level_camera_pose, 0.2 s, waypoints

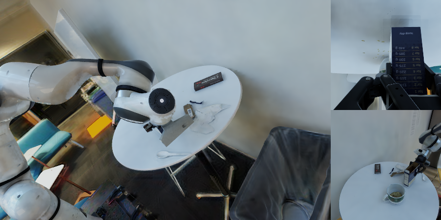R -279 431 637, -42 62 66, -85 -1 -52, 43. Camera 516, -28 50 82, 87 49 0
R430608409458562566415499448043

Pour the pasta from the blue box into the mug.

R432612410458562566415500447004
